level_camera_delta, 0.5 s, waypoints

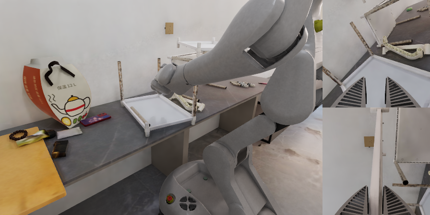R 443 114 1222, -85 -9 51, -7 100 4, 29. L 7 290 905, -2 41 91, 86 47 -19, 40. Camera 503, 0 39 92, 100 0 0

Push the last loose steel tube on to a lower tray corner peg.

R500500500500500500471 L456553490480430455494
